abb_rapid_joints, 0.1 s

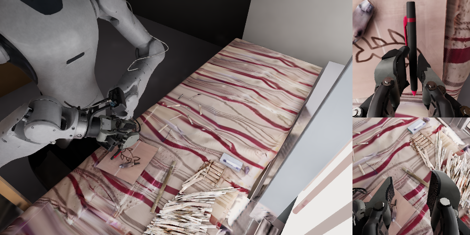R joints -65 -58 67 -128 -40 -7 66, 404 -37 315, 49 71 -51, 81 -59 -3, 45. L joints 60 -65 -23 -109 60 -19 -76, 230 7 40, 2 -26 -96, -100 -7 0, 9. Camera 773 -302 859, -42 53 -74, 78 62 0
T_ROB_R: MoveAbsJ [-65.0,-57.5,67.5,-128.4,-39.9,-6.9,65.7], vmax, fine, tool0;
T_ROB_R: g_MoveTo 45.4;
T_ROB_L: MoveAbsJ [59.7,-64.8,-23.1,-108.6,60.3,-19.4,-76.4], vmax, fine, tool0;
T_ROB_L: g_MoveTo 9.4;

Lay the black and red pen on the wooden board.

T_ROB_R: g_MoveTo 46.0;
T_ROB_L: MoveAbsJ [59.8,-65.2,-22.5,-107.1,61.1,-19.6,-75.1], vmax, fine, tool0;
T_ROB_L: g_MoveTo 0.0;
